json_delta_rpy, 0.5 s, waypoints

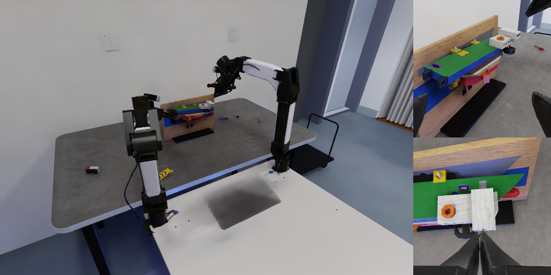R 406 -185 258, 60 14 -78, -5 -98 -21, 0. L 342 102 252, 56 -80 -23, -82 -57 0, 88. Camera -577 430 666, 75 -43 -49, -50 -87 0

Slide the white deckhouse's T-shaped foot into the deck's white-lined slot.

{"right": {"position": {"x": -47.3, "y": -8.4, "z": 33.7}, "rotation": {"roll": 28.1, "pitch": -8.0, "yaw": -22.2}}, "left": {"position": {"x": 0.1, "y": 0.2, "z": -0.2}, "grip": 1.00}}
